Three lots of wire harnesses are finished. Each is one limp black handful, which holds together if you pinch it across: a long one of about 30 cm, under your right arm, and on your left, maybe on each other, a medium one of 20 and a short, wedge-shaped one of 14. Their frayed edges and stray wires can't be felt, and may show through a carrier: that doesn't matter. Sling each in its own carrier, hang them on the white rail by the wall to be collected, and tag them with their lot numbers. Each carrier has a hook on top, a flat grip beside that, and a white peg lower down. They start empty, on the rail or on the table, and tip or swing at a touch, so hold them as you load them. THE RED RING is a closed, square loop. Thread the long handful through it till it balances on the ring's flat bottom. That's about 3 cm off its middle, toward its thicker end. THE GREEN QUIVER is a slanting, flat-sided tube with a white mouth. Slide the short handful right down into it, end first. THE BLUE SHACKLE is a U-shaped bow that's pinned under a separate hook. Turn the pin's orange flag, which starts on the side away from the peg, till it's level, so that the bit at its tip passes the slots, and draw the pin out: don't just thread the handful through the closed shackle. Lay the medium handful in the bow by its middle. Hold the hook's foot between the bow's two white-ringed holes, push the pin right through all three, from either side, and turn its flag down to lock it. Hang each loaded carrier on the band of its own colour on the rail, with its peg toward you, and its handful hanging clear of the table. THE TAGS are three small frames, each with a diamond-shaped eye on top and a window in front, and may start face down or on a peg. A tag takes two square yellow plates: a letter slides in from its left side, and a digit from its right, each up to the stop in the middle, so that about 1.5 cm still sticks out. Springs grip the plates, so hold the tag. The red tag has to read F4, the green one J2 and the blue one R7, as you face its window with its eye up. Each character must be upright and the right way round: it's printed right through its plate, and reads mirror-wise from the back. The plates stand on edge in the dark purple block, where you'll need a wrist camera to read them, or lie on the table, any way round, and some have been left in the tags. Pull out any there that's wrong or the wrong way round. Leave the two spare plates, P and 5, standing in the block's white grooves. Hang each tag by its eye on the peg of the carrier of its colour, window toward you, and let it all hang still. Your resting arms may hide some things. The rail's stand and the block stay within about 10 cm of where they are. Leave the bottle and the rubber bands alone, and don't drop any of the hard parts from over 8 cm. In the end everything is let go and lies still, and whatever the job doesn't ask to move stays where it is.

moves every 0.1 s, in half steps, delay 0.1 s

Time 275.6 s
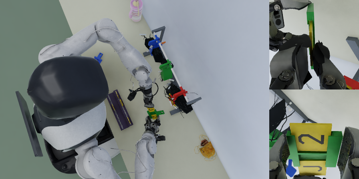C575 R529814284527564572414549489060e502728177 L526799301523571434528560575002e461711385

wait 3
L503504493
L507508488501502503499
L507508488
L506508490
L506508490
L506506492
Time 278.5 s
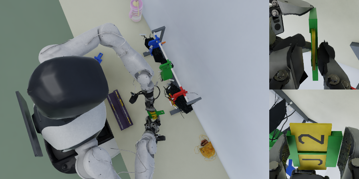C575 R529813285527564572414549489060e502728177 L528802297521571433529561574014e464713381

L491486522
L483476536
R503506493 L469480543511498500519
R503508493 L455486540518500503519
R502506494 L441494532522500505512
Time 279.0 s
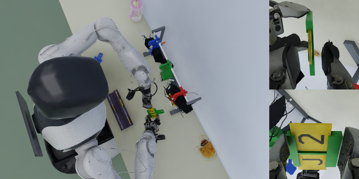C575 R528813286526563573414549489060e502728177 L522799303520575437527558577027e460709386

R500506494 L439502533526500504500
R499504497 L450504522520502504500
R499504497 L451502523520500504500
L442506530526500504500
L451504523520500504500
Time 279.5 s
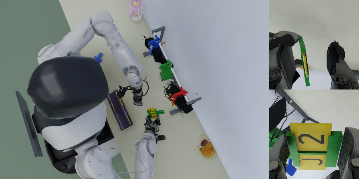C575 R529813285527563573414549489060e502728177 L507801310516587453525542587034e458701390

L452504521520500504500
L445506529526500504500
L450502520520500504500
L450502520520500504500e497492501
L443506528524500506500
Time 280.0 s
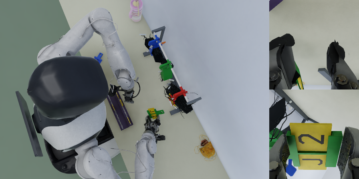C575 R529813285527563573414549489060e502728177 L493803315511595471523525594034e457697390

L448504520519500506500
L477500508507458509500
L499498502498418514500
L503498499493404517500
L503498499492402518500e471560518
